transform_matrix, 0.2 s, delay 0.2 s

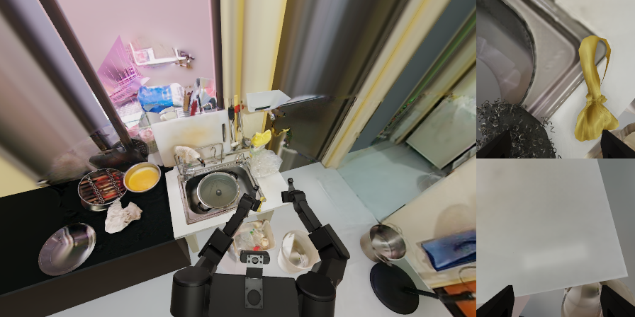R 569 -239 90, 49 10 -87, 19 -98 -1, 62. L 518 -20 82, 48 -22 -85, -44 -90 -2, 64. Camera -76 65 1231, 63 1 -78, 5 -100 3
right matrix: 0.852 0.189 0.488 0.569 0.159 -0.982 0.102 -0.239 0.499 -0.009 -0.867 0.090; gripper: 0.062
left matrix: 0.758 -0.436 0.485 0.518 -0.378 -0.900 -0.218 -0.020 0.531 -0.018 -0.847 0.082; gripper: 0.064

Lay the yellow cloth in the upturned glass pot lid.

right matrix: 0.853 0.178 0.490 0.569 0.153 -0.984 0.090 -0.247 0.498 -0.002 -0.867 0.092
left matrix: 0.743 -0.500 0.445 0.511 -0.434 -0.866 -0.249 -0.060 0.510 -0.008 -0.860 0.077; gripper: 0.065
